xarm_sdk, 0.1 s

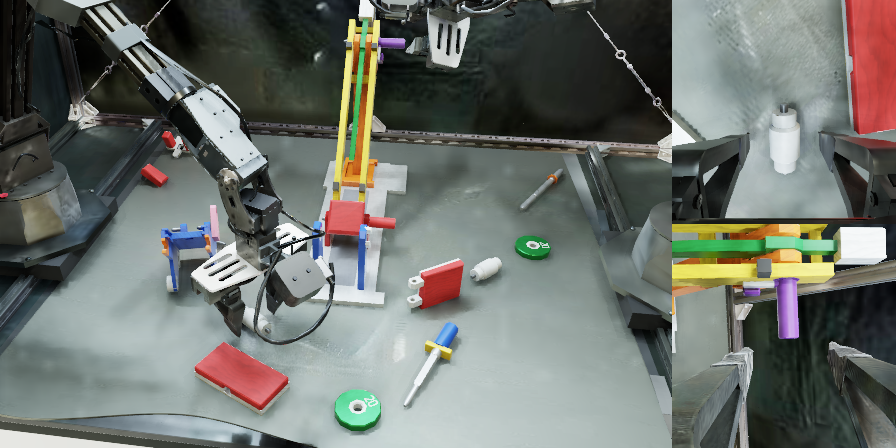R 230 -79 277, 68 52 -52, 62 -1 79, 41. L -138 97 17, 0 0 -100, -79 61 0, 53. Camera -745 -87 587, 82 11 -56, 13 -99 0
right.set_servo_cartesian([230.4, -78.7, 277.2, 123.7, -19.3, 115.0])
right.set_gripper_position(523)
left.set_servo_cartesian([-138.5, 96.8, 17.2, 179.8, 0.0, -127.9])
left.set_gripper_position(677)

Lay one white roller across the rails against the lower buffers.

right.set_servo_cartesian([230.4, -78.5, 277.3, 123.7, -19.4, 115.0])
right.set_gripper_position(527)
left.set_servo_cartesian([-137.7, 97.9, 7.6, 180.0, 0.2, -127.9])
left.set_gripper_position(691)
